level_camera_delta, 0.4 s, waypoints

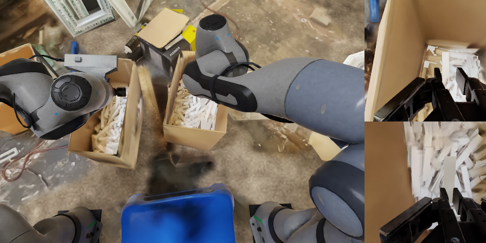R 103 756 381, 6 100 -7, -96 8 26, 14. L -249 659 328, -13 88 45, 99 11 7, 28. Camera 907, 1 95 32, 100 -1 0

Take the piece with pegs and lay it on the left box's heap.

R504397502500504511486 L502403498495499494501
